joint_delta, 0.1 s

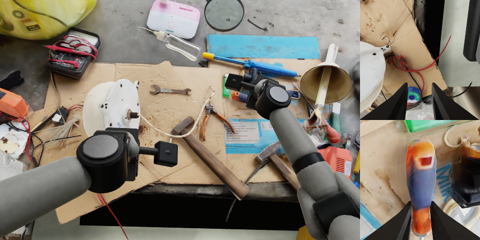R joints -31 15 -22 -65 -49 37 -64, 605 -232 19, 24 -3 -97, 88 -41 23, 21. L joints -74 58 -79 -126 5 53 -63, 359 143 195, -1 0 -100, -100 7 1, 28. Camera 165 77 844, 42 -8 -90, -6 -100 6

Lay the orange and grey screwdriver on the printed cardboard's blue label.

R500505497489500507492479 L500500500500500500500501
